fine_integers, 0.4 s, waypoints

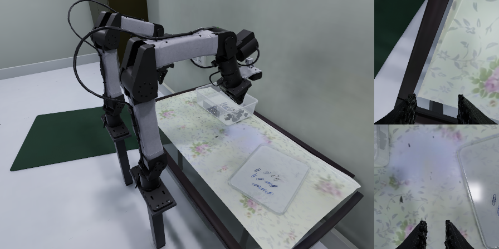R 355 -192 234, 43 1 -90, -1 -100 -2, 17. L 273 299 126, 0 0 -100, 34 -94 0, 36. Camera -153 -679 631, 42 69 -59, 85 -52 0
35535,-19165,23423,-30456,207,-6966,1740,27347,29887,12569,30923,5443,-46,3575

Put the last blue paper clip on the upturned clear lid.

35079,-19009,24523,-30530,-77,-7498,1801,27343,29880,12580,30919,5440,-69,3546
